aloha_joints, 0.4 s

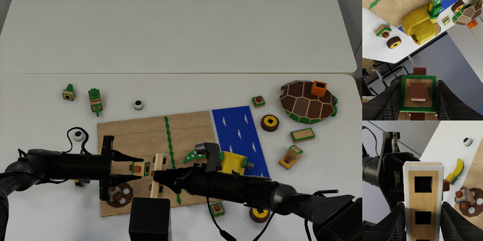R joints 38 91 -36 -52 -44 86, 232 34 199, 28 92 -26, 50 -37 -78, 31. L joints -5 84 -34 -87 60 -10, 257 100 178, 25 -89 -39, 83 -2 56, 31. Camera -239 -34 1082, 58 3 -82, 6 -100 0
[-0.087, 1.470, -0.587, -1.520, 1.045, -0.179, 0.31, 0.665, 1.587, -0.636, -0.913, -0.764, 1.509, 0.31]

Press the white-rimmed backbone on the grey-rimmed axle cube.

[-0.085, 1.473, -0.590, -1.518, 1.046, -0.174, 0.00, 0.657, 1.583, -0.635, -0.937, -0.779, 1.521, 0.00]
